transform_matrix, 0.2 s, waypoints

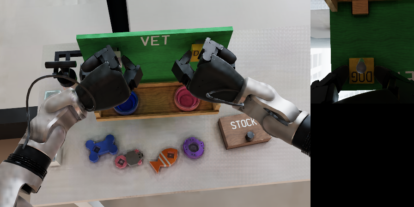R 411 -70 236, 94 -2 -34, 4 100 3, 39, tips -13 59 129, -14 107 127, -47 42 59. L 417 108 226, 95 -4 -32, -4 -100 0, 39, tips 8 60 125, 9 108 133, 45 42 55. Camera 51 56 776, 43 -4 -90, -10 -100 0
right matrix: -0.342 0.035 0.939 0.411 0.040 0.999 -0.023 -0.070 -0.939 0.030 -0.343 0.236; gripper: 0.039; thumb: -0.013 0.059 0.129; index: -0.014 0.107 0.127; middle: -0.047 0.042 0.059
left matrix: 0.317 -0.037 0.948 0.417 -0.009 -0.999 -0.036 0.108 0.948 0.003 -0.317 0.226; gripper: 0.039; thumb: 0.008 0.060 0.125; index: 0.009 0.108 0.133; middle: 0.045 0.042 0.055

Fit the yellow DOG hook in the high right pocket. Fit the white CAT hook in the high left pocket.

right matrix: -0.332 0.029 0.943 0.410 0.027 0.999 -0.021 -0.070 -0.943 0.018 -0.333 0.224; gripper: 0.022
left matrix: 0.325 -0.029 0.945 0.417 -0.015 -1.000 -0.026 0.108 0.945 -0.005 -0.326 0.222; gripper: 0.022
